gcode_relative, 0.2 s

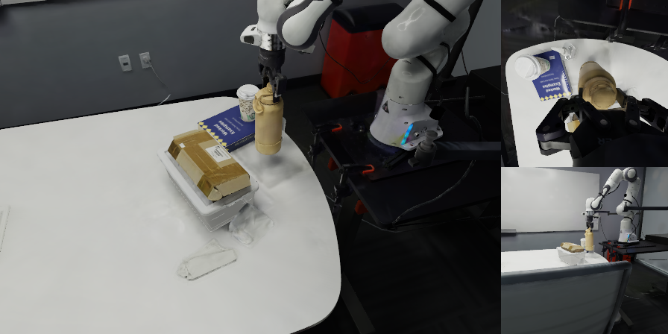R 357 -160 305, -3 -4 -100, -11 99 -3, 68. Camera 704 735 935, -21 -68 -70, -95 30 0

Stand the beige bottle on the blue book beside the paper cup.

G91 G1 X17.4 Y-36.1 Z2.6 A0.0 B0.3 C-0.1 S27.3
